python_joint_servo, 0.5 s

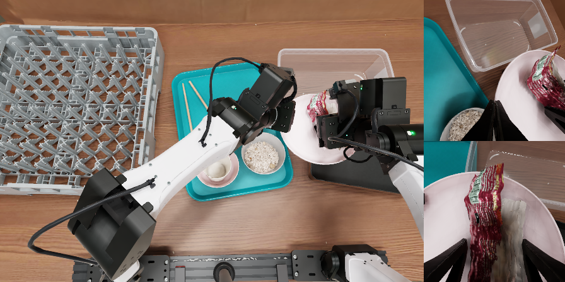R joints 2 73 60 -50 -5 -6, 314 -235 181, 49 8 -87, 16 -99 0, 61. L joints -45 108 86 -24 6 -28, 354 -134 176, 39 -57 -73, -43 -81 40, 4. Camera 71 36 790, 33 0 -95, -3 -100 -1
right.servo_j([0.042, 1.272, 1.039, -0.866, -0.092, -0.112])
right.gripper.move(0.061)
left.servo_j([-0.791, 1.888, 1.500, -0.422, 0.107, -0.490])
left.gripper.move(0.004)

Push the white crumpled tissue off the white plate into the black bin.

right.servo_j([-0.294, 1.301, 1.245, -1.033, -0.312, -0.435])
right.gripper.move(0.056)
left.servo_j([-0.787, 1.900, 1.501, -0.419, 0.112, -0.489])
left.gripper.move(0.000)
